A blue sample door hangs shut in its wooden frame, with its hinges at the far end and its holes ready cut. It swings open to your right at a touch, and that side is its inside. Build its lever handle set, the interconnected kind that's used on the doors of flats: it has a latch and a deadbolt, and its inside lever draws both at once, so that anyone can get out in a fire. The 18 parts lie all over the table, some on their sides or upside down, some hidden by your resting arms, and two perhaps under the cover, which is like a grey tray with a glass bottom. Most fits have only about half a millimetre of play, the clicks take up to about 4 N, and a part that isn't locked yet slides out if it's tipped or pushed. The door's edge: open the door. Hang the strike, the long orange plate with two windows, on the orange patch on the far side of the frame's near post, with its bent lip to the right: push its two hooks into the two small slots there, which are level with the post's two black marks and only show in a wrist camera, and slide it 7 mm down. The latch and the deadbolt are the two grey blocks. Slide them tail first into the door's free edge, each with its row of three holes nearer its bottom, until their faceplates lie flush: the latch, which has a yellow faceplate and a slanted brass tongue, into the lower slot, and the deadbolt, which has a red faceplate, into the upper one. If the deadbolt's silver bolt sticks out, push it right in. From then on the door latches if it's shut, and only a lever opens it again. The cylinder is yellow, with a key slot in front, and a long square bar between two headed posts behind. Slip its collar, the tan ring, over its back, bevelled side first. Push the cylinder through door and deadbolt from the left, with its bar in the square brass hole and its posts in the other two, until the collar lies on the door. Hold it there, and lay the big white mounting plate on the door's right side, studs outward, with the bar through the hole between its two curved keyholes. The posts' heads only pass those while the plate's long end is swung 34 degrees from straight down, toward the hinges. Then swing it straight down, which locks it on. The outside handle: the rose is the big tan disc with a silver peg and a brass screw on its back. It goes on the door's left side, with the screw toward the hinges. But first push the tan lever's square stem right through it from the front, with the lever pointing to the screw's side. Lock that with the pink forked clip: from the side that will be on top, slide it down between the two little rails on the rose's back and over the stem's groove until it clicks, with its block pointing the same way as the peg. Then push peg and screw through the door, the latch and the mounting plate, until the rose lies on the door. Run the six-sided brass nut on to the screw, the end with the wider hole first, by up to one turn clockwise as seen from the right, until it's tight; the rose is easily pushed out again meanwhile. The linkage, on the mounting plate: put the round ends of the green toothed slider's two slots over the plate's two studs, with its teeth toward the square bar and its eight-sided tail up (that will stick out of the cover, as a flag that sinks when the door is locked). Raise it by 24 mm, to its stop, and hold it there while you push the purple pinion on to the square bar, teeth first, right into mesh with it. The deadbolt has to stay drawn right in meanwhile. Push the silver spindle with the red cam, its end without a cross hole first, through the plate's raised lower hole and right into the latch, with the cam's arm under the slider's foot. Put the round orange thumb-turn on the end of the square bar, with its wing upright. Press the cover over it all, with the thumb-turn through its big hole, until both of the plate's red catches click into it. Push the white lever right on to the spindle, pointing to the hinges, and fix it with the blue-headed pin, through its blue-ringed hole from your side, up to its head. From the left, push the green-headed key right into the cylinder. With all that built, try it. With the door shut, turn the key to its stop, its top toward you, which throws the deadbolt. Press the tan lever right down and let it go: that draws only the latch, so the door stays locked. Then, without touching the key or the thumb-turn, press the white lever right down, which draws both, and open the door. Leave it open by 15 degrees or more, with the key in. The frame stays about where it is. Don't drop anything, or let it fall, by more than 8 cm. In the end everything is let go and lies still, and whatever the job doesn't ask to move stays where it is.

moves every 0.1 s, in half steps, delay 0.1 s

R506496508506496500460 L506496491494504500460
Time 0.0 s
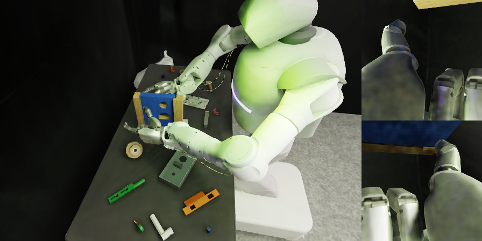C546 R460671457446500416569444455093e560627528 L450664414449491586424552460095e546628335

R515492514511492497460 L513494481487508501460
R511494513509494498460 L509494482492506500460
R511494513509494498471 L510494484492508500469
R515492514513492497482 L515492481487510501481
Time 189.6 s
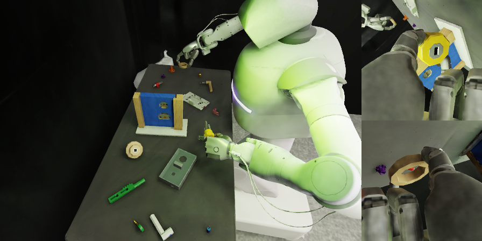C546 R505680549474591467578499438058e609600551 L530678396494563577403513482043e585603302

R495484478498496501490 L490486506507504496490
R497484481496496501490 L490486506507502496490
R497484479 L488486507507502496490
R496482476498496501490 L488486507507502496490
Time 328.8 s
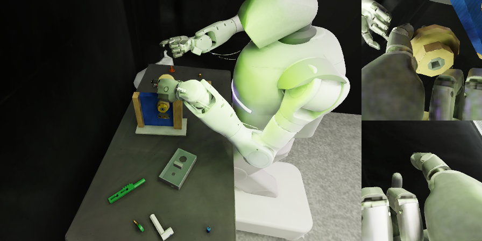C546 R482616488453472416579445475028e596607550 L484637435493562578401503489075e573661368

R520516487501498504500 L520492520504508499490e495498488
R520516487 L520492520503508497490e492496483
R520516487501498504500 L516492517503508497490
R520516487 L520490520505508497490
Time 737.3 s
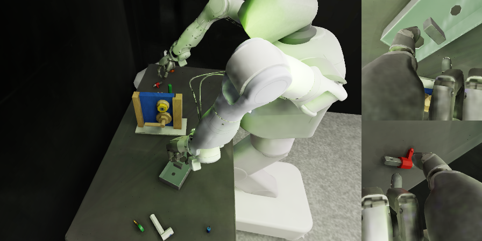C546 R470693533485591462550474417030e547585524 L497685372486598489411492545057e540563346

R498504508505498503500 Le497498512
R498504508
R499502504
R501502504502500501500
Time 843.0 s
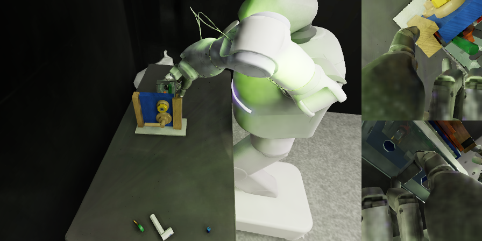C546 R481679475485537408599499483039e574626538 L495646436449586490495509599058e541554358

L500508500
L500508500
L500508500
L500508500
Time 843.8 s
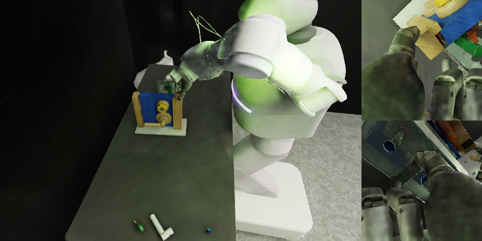C546 R482679475485537408599499483039e576629537 L495649437449586490495509600058e540556359

hold
hold
R500500494 L500508500499502502500
R499500487 L501514498
R497498487 L502516499
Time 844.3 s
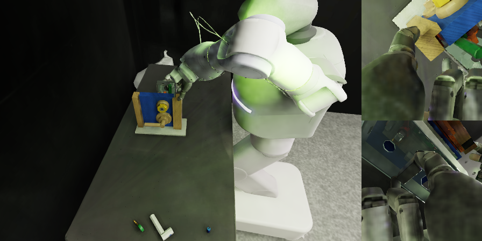C546 R481679474485537408599498483039e576629537 L495650437448585490496509600058e539556359

R499500489 L502514501
R500500494 L502508501
R498500493499500498490 L500508500500502500500
R498500491e508514494 L501510498
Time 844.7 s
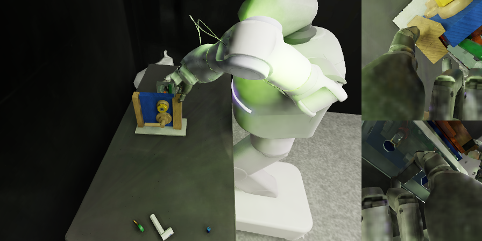C546 R481679472485537408599498483039e576630537 L495653437448585491496509600058e539557359

R499498489e510516494 L501510498
R501500490 L500510500
R500498494 L500508500
R500500494 L500508500
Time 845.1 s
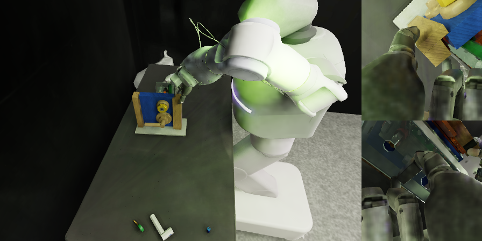C546 R481679470485537408599497483039e576632536 L496654436448585491497509600058e538558360

R498500493 L500508500498502499500
R498500493 L500504500498502499487
R500500494 L502502501500500500487
R500498494e507512496 L502500501500500500495
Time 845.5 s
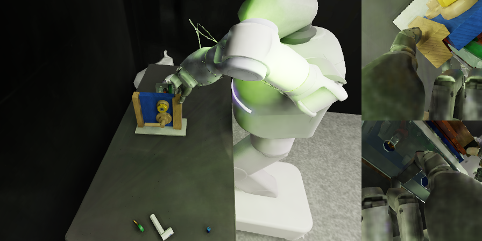C546 R481679469485536408599497483039e576632535 L496656436448585491497509600050e538558360

R498498491500502500490e508514494
R500502492
R500500494
R498500493
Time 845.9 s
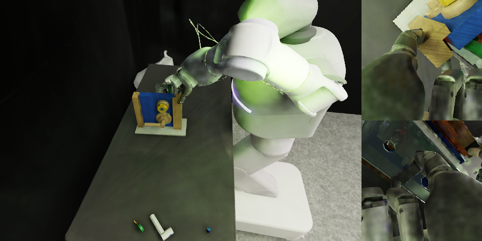C546 R481679467485537408598497482039e577634534 L496656436449585491497509600046e538558360

R500500494
L498500499500500500490
L498500499500500500490
hold
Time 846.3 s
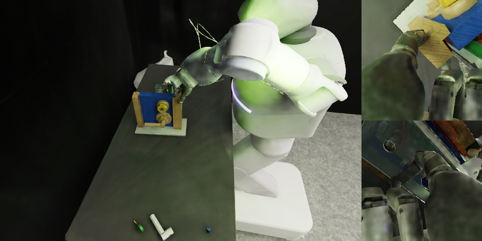C546 R480679466484536408598497482039e577634534 L496656436449585491497509600042e538558360

hold
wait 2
L500500500500500500462
L500500500500500500462
L500500500500500500462
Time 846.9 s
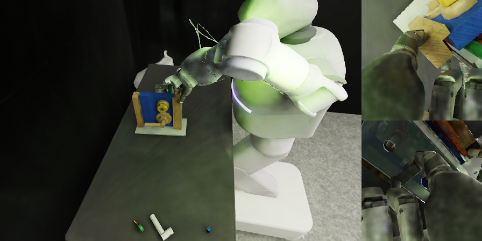C546 R480679466484536408598497482039e577634534 L496656436449585491497509600042e538558360

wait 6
R499498498
R498498493
R498498491
R500500494498502499490
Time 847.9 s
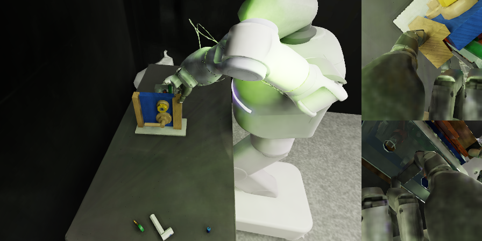C546 R480679466484537408598497482039e577634534 L496656436449585491497509600042e538558360

R500500494
R500500492
R498498491
R500500494
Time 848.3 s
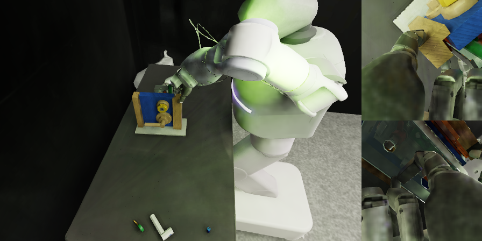C546 R480679464484536408598497481039e577635534 L496656436449585491497509600042e538558360

R500500494
R500500494e506512493
R498498491e506514493
R500500492
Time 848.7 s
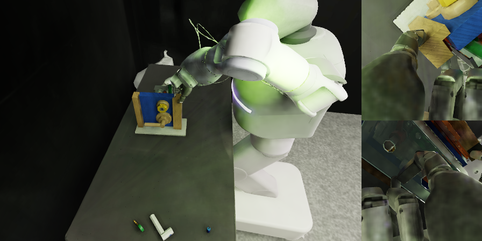C546 R480679463483536408598497481039e577636533 L496656436449585491497509600042e538558360

hold
hold
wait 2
R499500498
R500500494502498501490
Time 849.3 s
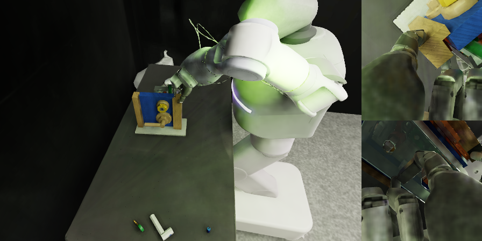C546 R480679462484536408598497481039e577637532 L496656436449585491497509600042e538558360

R500498494
R500498494
R500500494
R500500492502500499490
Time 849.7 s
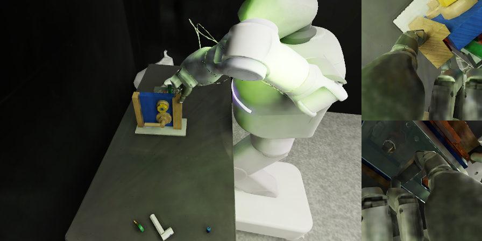C546 R480679461484537408598497482039e577637532 L496656436449585491497509600042e538558360

R500498492
R500498494
R500500492
R500500492
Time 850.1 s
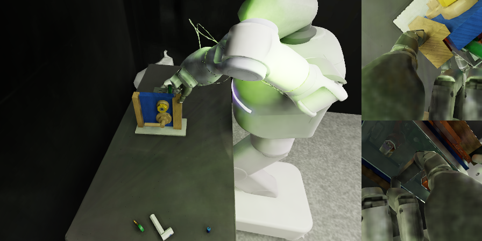C546 R480679460484538409598497482039e577637532 L496656436449585491497509600042e538558360

R499500496
Re503508495
Re505508495
hold
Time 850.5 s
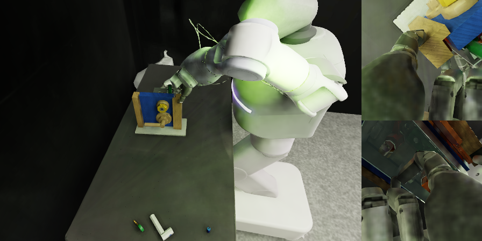C546 R480679459484538409598497482039e577637531 L496656436449585491497509600042e538558360

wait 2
R501500496
R502500492498500501490
R502500494
R502500494
